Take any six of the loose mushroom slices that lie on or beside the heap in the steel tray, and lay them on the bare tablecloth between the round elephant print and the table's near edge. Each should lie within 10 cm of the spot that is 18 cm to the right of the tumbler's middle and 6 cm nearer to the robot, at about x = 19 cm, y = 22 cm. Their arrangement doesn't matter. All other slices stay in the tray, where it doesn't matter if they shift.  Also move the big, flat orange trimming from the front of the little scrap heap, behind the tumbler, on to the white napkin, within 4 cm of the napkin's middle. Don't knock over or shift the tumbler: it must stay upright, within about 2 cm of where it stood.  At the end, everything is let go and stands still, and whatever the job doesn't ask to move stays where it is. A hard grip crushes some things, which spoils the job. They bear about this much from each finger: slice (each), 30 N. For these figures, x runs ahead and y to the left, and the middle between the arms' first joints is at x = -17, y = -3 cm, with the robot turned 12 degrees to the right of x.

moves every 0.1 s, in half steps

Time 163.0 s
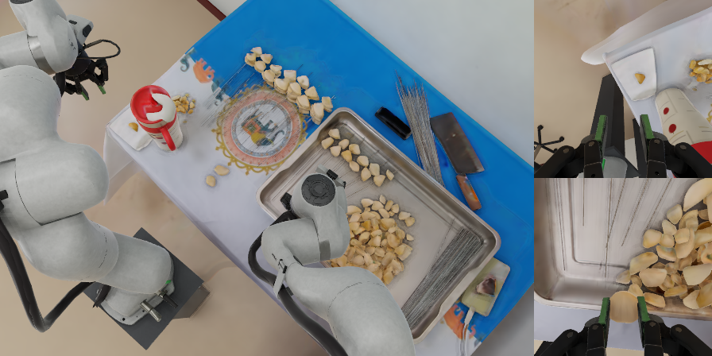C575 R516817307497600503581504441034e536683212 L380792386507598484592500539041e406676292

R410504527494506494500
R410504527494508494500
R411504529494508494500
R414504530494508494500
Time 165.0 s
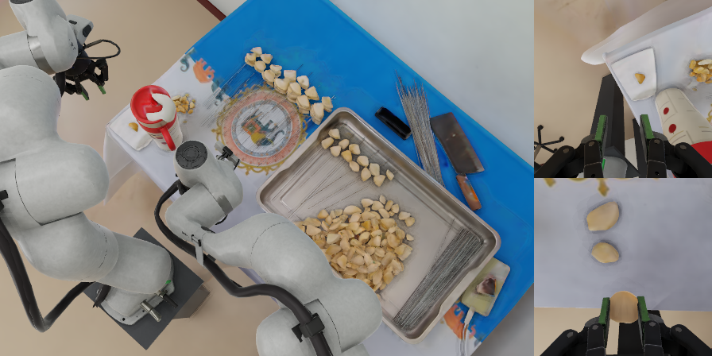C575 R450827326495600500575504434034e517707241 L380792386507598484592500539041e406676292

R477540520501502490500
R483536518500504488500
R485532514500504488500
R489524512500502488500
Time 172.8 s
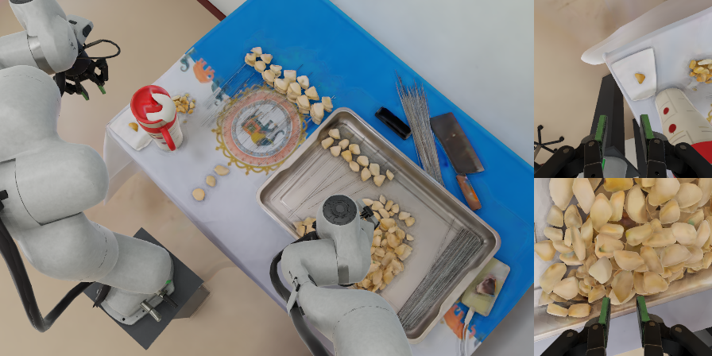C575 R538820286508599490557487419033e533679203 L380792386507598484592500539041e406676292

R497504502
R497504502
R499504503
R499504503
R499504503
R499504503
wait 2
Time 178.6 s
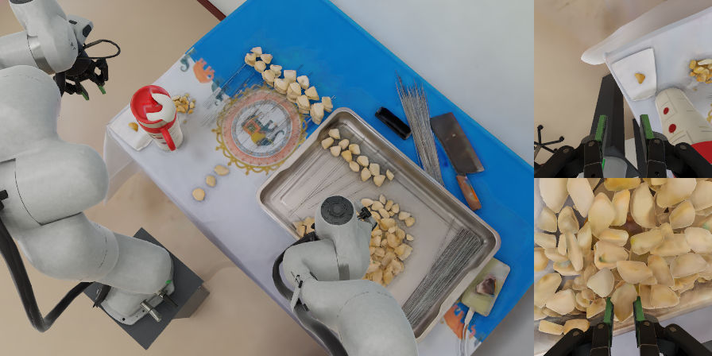C575 R538827286509599489557486419025e535681209 L380792386507598484592500539041e406676292

R491434489
R490442488
R491456487
R490472485
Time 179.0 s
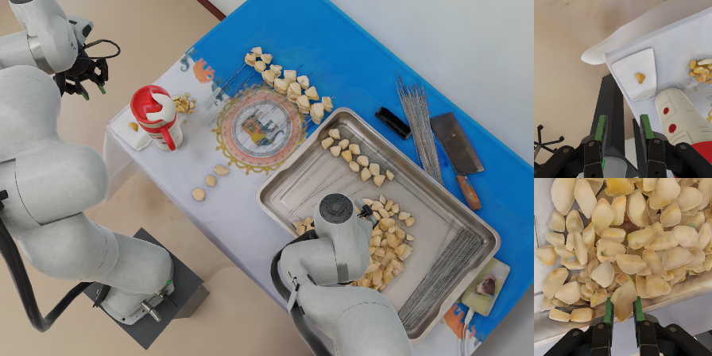C575 R538821287510599490556486418025e533679205 L380792386507598484592500539041e406676292

R492484484496498505500
R492488484496498505500
R494488487
R497490492
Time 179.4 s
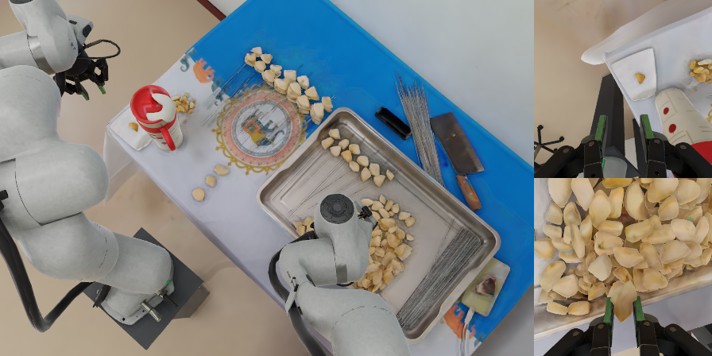C575 R537820285508599488556486419025e533678203 L380792386507598484592500539041e406676292

R499494496
R502498499
hold
R506502501
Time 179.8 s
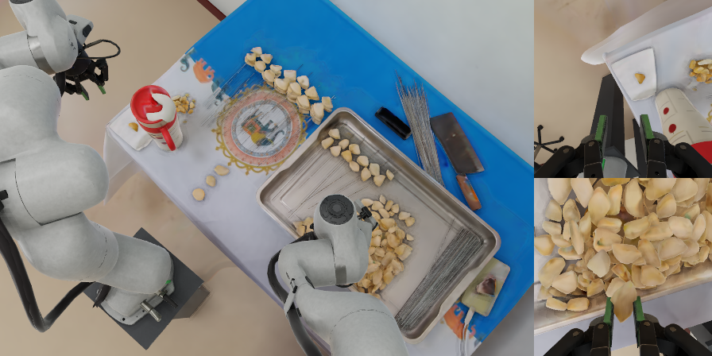C575 R537819285508599488557486419025e532678202 L380792386507598484592500539041e406676292

R504502502
hold
hold
hold
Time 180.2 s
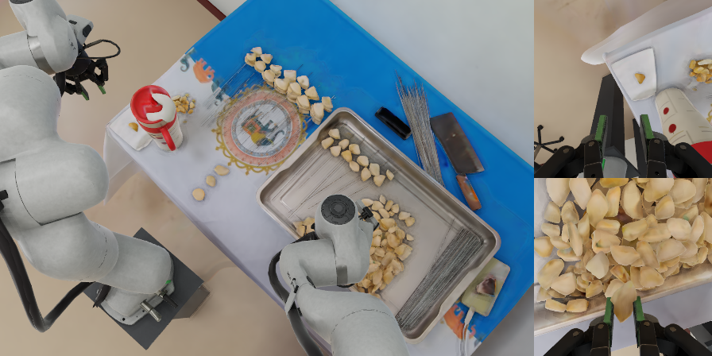C575 R537819285508599488557486419025e532678202 L380792386507598484592500539041e406676292

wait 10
R477494520501498502500
R456486538502496503500
R435486554504492502500
R423490562503492505500
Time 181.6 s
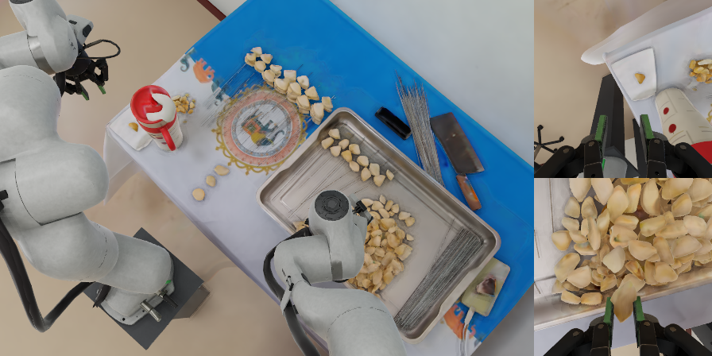C575 R534818288508599490559488420025e532678203 L380792386507598484592500539041e406676292

R417498563502492503500
R414504563501492504500
R417506563501494504500
R418508565501494504500
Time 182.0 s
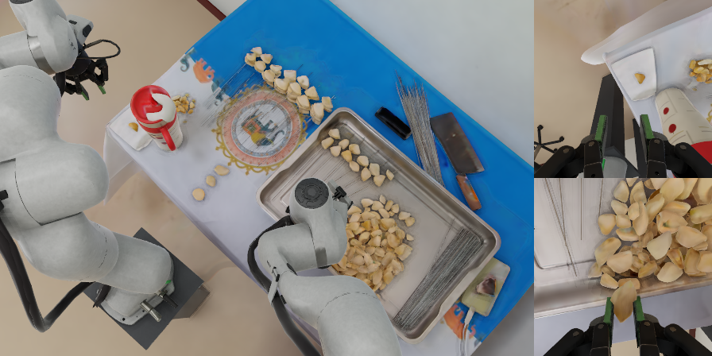C575 R520817298505600494564492424025e531681209 L380792386507598484592500539041e406676292

R421508566501494502500
R421508566501492502500
R423508565502492499500
R426508565502492499500
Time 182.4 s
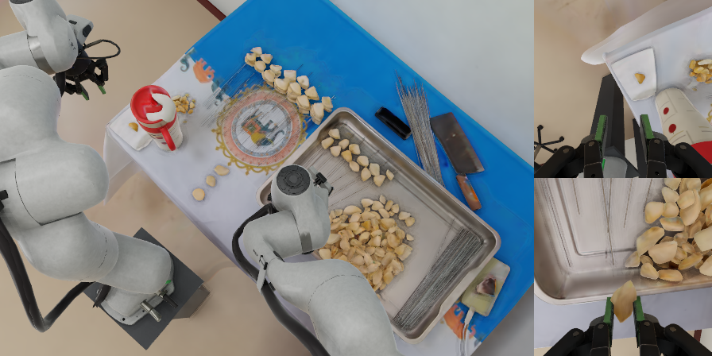C575 R509817306502600496567496426025e531683215 L380792386507598484592500539041e406676292

R427508567502492499500
R427508567502492499500
R428512569502492499500
R428516569503490498500
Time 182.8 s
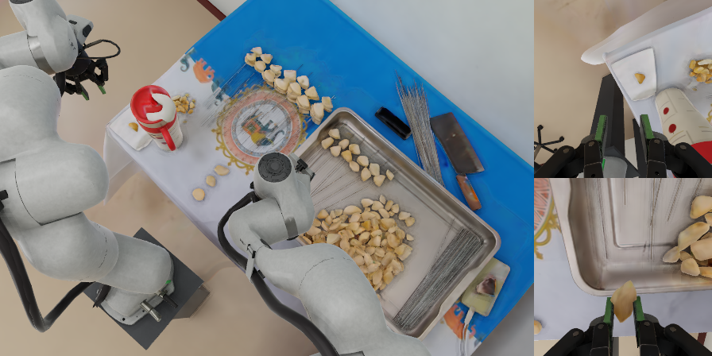C575 R497818316499600499572500430025e530688223 L380792386507598484592500539041e406676292

R427522567502492496500
R427528567501494497500
R428536566
R433542565
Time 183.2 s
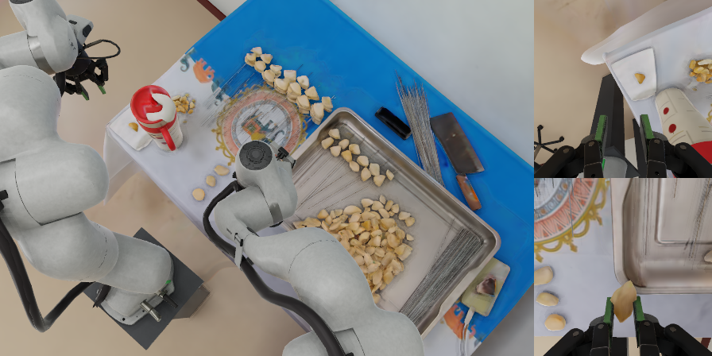C575 R485821324497600500574502433025e527695231 L380792386507598484592500539041e406676292

R437552565500500493500
R446556559500500493500
R461548550499502491500
R471546540499502491500
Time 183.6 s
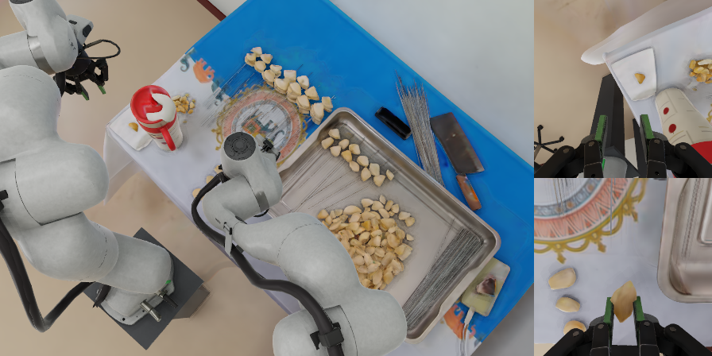C575 R476827331496600499575503433025e524703239 L380792386507598484592500539041e406676292

R480540535501502490500
R485536531501502490500
R486534526501502490500
R491526520501502490500
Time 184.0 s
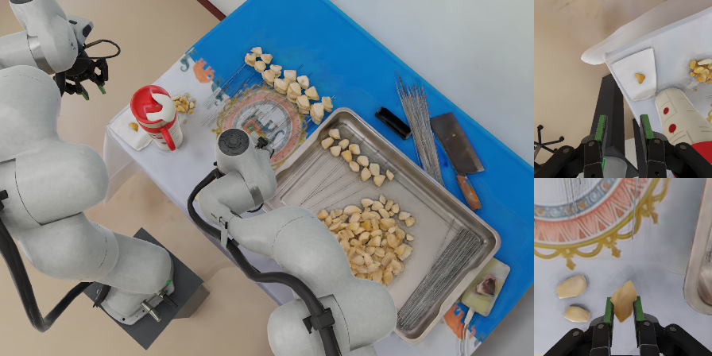C575 R473832334496600499574503433025e523707242 L380792386507598484592500539041e406676292

R496524517501502490500
R500522512501502490500
R504522509501502490500
R504524509501500490500
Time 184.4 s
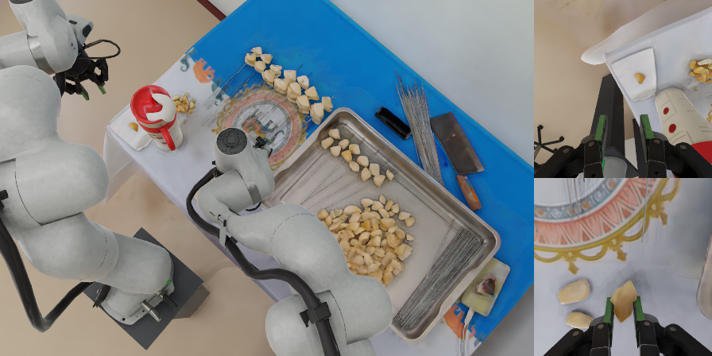C575 R472835335496600499574502433025e522710244 L380792386507598484592500539041e406676292

R503526508501500490500
R503520508502500492500
R504516507503500491500
R505510508503500491500
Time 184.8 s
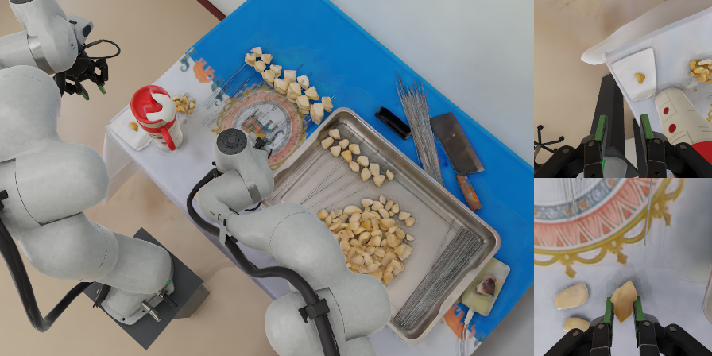C575 R472837335496600498574502433025e521712245 L380792386507598484592500539041e406676292

R505506508503500491500
R503504508503502491500
R503506508503502491500
R501506504503500493500
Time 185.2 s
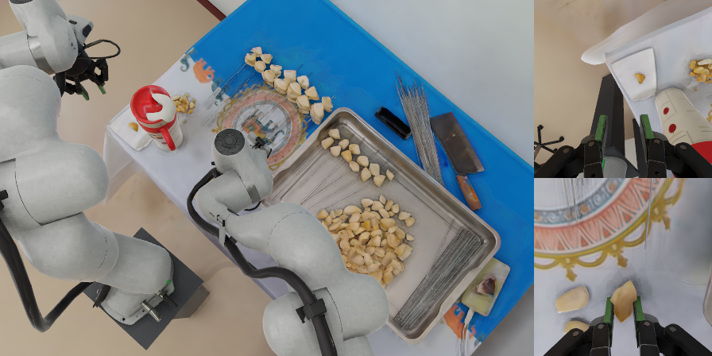C575 R472837336498600499574501433025e521712245 L380792386507598484592500539041e406676292

R501504502
hold
R504500502
hold
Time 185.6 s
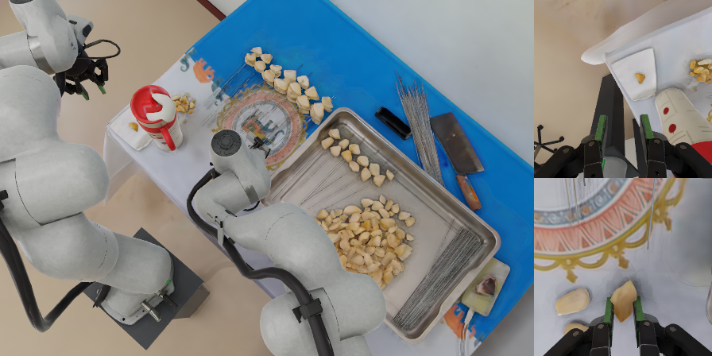C575 R472838336500600500574500433025e519712245 L380792386507598484592500539041e406676292

hold
hold
hold
hold
R501500497500500500510
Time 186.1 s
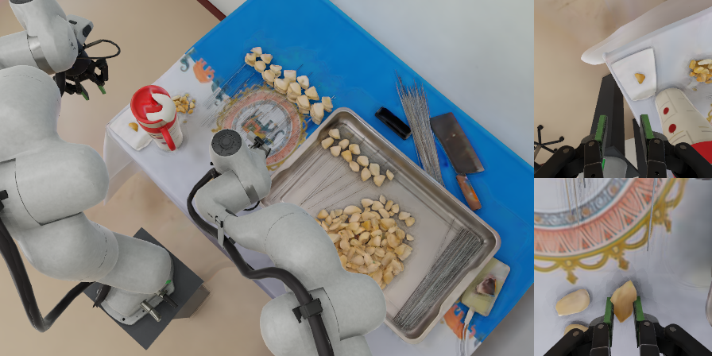C575 R472838336500600500574500433026e519712245 L380792386507598484592500539041e406676292

R501498497500500500510
R504472495500500500509
R507444493
R527428480499508496500
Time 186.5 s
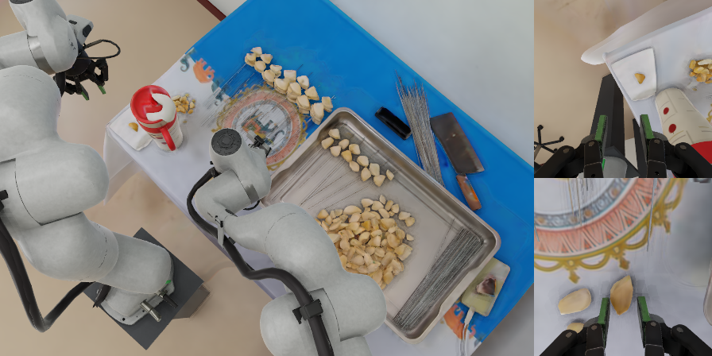C575 R473836337500600501574500433035e520711244 L380792386507598484592500539041e406676292

R548420464499516491500
R566428447498520489500
R578440433497522488500
R587452424498522487500
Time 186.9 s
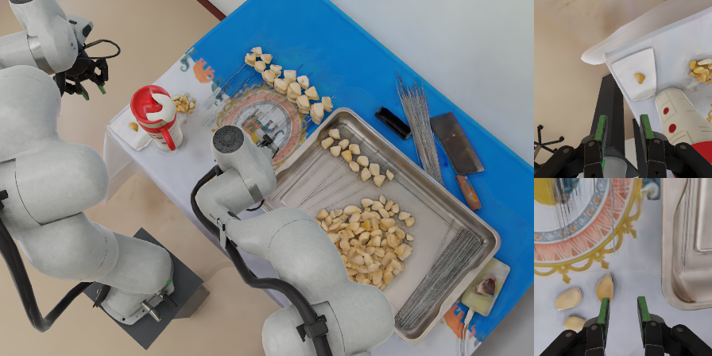C575 R479827335505600501569497428035e521705240 L380792386507598484592500539041e406676292

R591460419498524487500
R591468417498524487500
R591472417499526484500
R592476418499526484500
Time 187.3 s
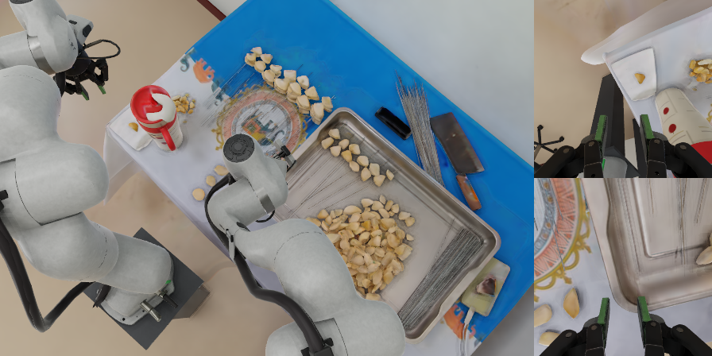C575 R490824327512599499559492420035e522698234 L380792386507598484592500539041e406676292

R592478418499524484500
R591480419500524486500
R591482419502522484500
R589482421502522484500
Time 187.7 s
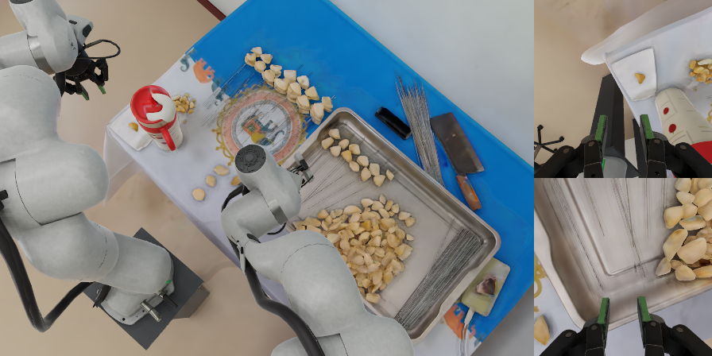C575 R505822318520598496547487413035e524692227 L380792386507598484592500539041e406676292

R587482422502522484500
R586484423502522484500
R587484424503522486500
R586484423501522487500
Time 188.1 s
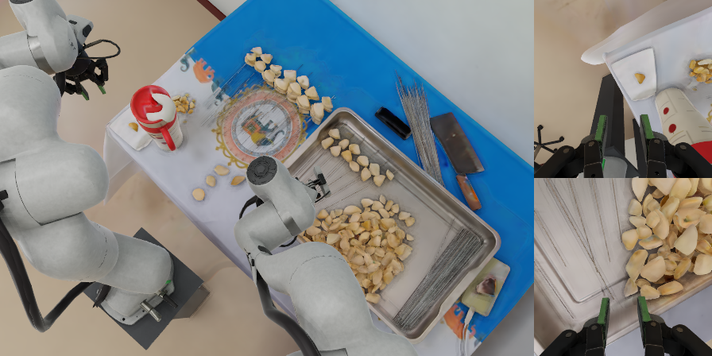C575 R517821310528596494535484408035e525688222 L380792386507598484592500539041e406676292

R584484424501522487500
R561484439501516490500
R556486442501516490500
R549490447502514492500
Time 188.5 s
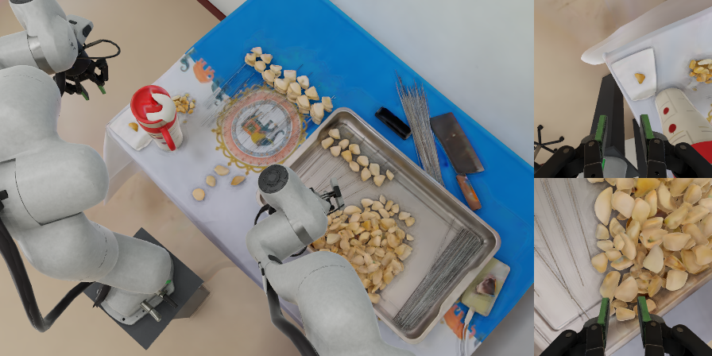C575 R527821304532594491525482405035e526685218 L380792386507598484592500539041e406676292

R550492448502514492500
R538492456501510494500
R531498460501506497500
R526504466
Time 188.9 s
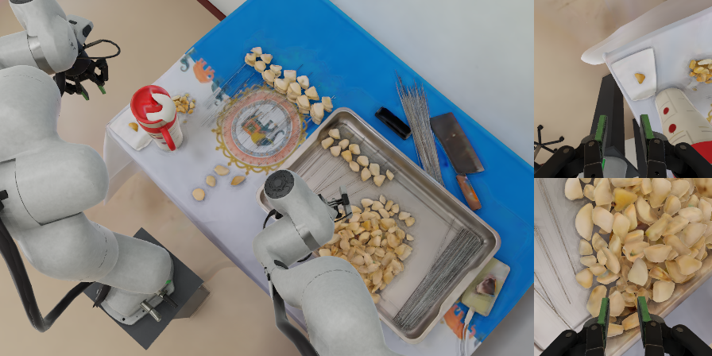C575 R532821300535593489520482404035e527685217 L380792386507598484592500539041e406676292

R523508469502502499500
R520510472
R517510475503502501500
R515510479
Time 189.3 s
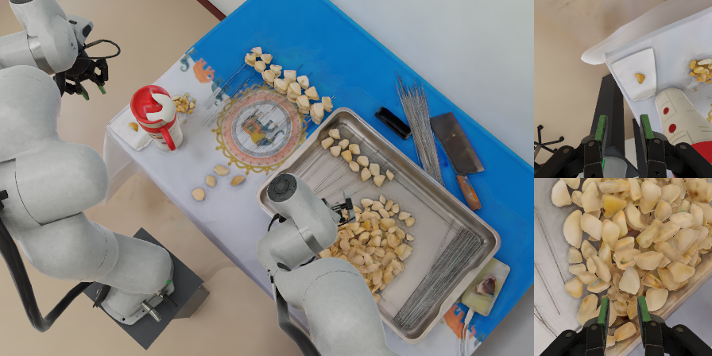C575 R535822298537592488518480404035e527684217 L380792386507598484592500539041e406676292

R514510481
R512510482
R509508485
R504506488
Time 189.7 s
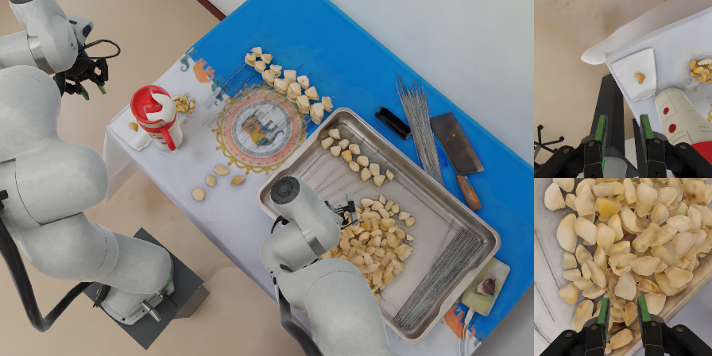C575 R537824296537592487517480404035e528684217 L380792386507598484592500539041e406676292

R502502489
R502502492
R502502492
R502502492
R501500490
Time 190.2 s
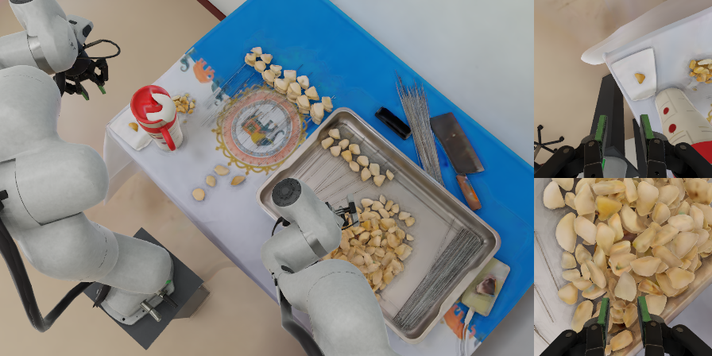C575 R537824296536592488517481403035e528684216 L380792386507598484592500539041e406676292

R502496492
R499494496
R499494498
hold
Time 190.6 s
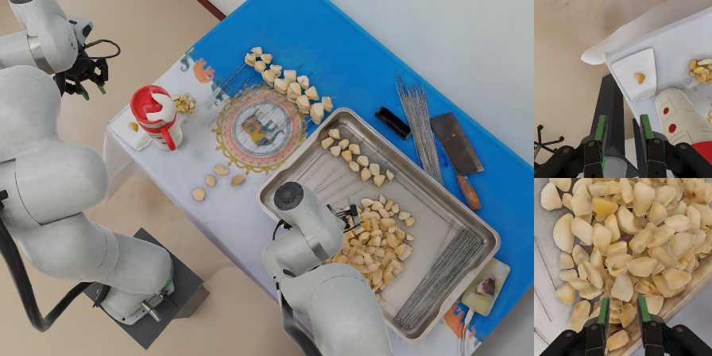C575 R537824295535593489518482403035e528683215 L380792386507598484592500539041e406676292

hold
hold
R498504501
R498504501
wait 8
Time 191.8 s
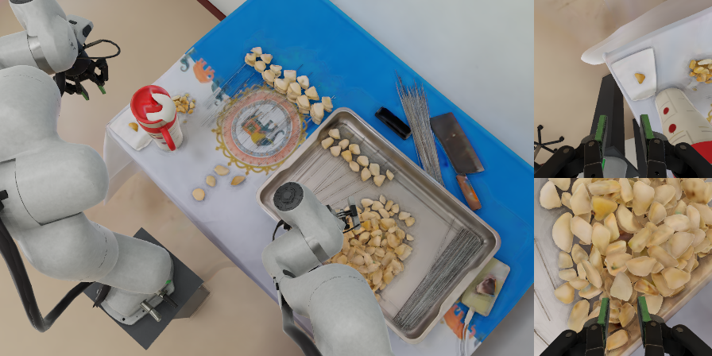C575 R537824295535593489518482403035e528683215 L380792386507598484592500539041e406676292

hold
R499498503
R501498504
R502504503
R505508504499500498500
R506512506
R506516506
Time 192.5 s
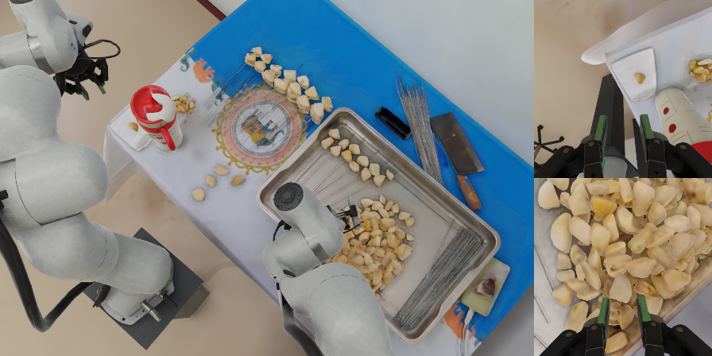C575 R537825294536593489518481403035e528684215 L380792386507598484592500539041e406676292

R507518507
R507516507
R509516506
R508516505
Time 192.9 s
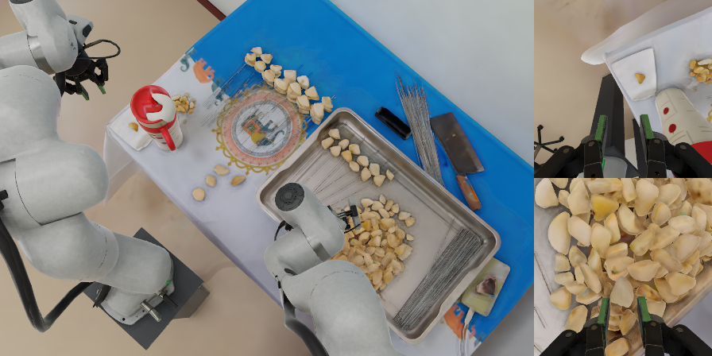C575 R538827294536593488519481404035e529685217 L380792386507598484592500539041e406676292

R508514505
R508512505
R508510505
R508510505
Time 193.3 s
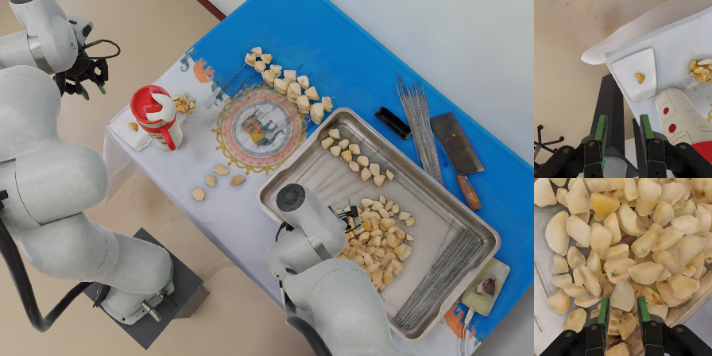C575 R539829294536593488519480404035e529685218 L380792386507598484592500539041e406676292

R508510505
R507510503
R507510503
R507510503503504498500
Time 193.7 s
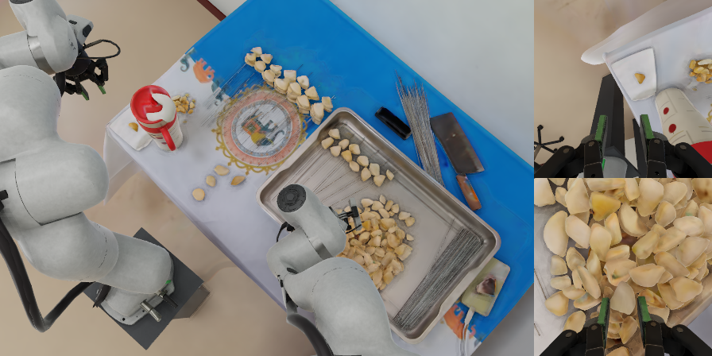C575 R539830294536593488520480404035e529686219 L380792386507598484592500539041e406676292

R507508503503504498500
R505504504503504498500
R504502502
R504502502
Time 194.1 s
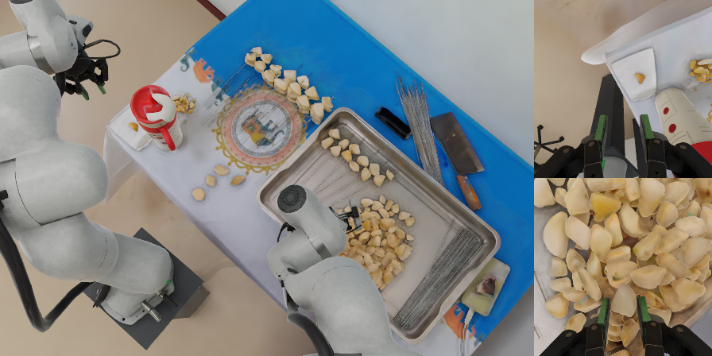C575 R540831295536593489519481404035e529686219 L380792386507598484592500539041e406676292

hold
hold
hold
hold
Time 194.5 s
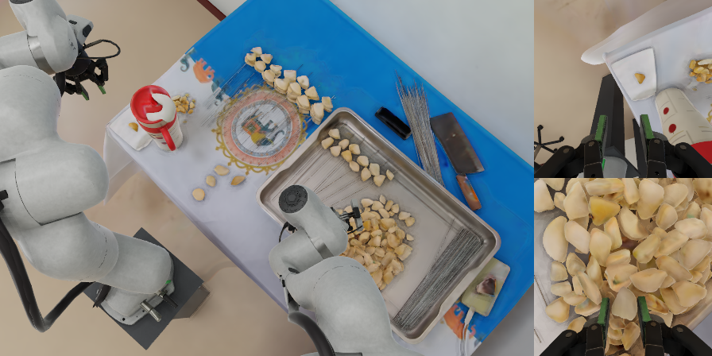C575 R540831295536593489518482403035e529686220 L380792386507598484592500539041e406676292

hold
hold
hold
hold
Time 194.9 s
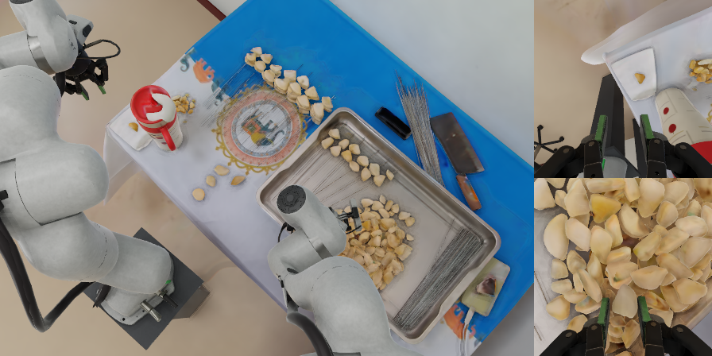C575 R540831295536593489518482403035e529686220 L380792386507598484592500539041e406676292

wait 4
R500498500500500500493
R500498500500500500493
R500498500500500500494
hold
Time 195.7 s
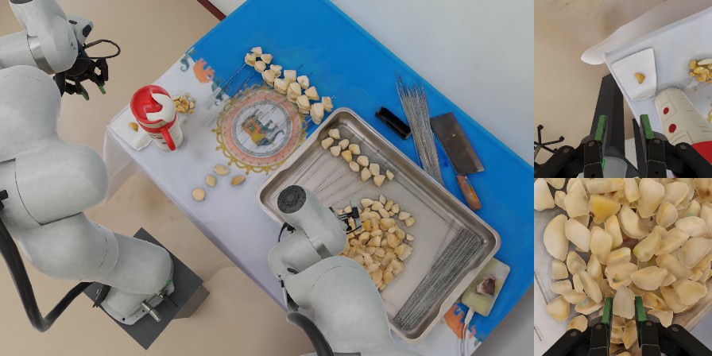C575 R540831295536593489518482403028e529686220 L380792386507598484592500539041e406676292

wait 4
R500498500500500500505
R500498500500500500505
hold
hold
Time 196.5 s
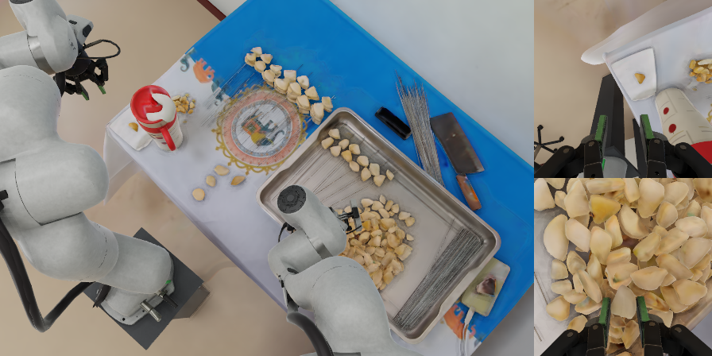C575 R540831295536593489518482403033e529686220 L380792386507598484592500539041e406676292

R500498500500500500494
R500498500500500500494
R500498500500500500495
hold
